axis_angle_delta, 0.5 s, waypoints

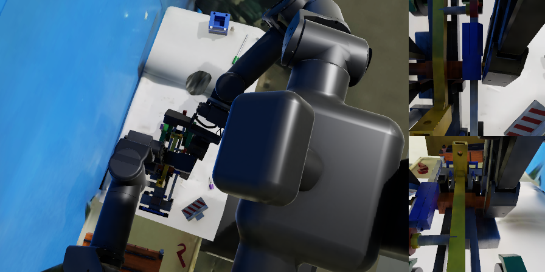R 209 19 49, 14 80 -58, 2 -59 -81, 27. L 311 31 50, -1 11 -99, -4 99 12, 27. Camera 124 99 1150, 6 -18 -98, -95 -32 0

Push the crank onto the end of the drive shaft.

right position: -0.7 -2.1 1.5; rotation: -0.30 -0.80 0.52 0.4; gripper: 2.8
left position: 0.3 -0.3 2.7; rotation: -0.48 -0.88 0.01 0.5; gripper: 2.9
